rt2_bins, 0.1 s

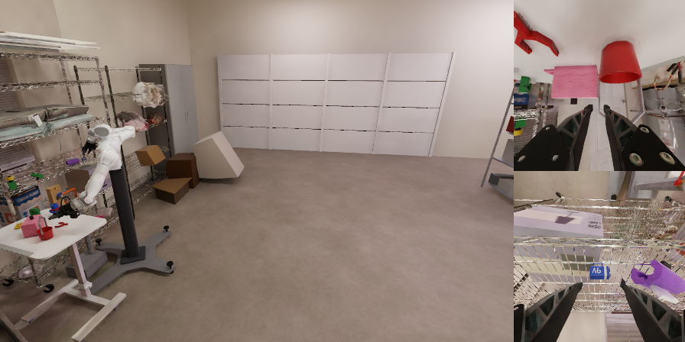R 304 -471 240, 47 -23 -85, 48 88 3, 65. L 334 605 108, 92 0 -39, 2 100 3, 22. Camera -412 2536 1026, -32 -88 -35, -94 35 0

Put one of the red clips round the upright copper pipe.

0 128 128 128 128 128 128 64 125 117 131 126 132 128 188
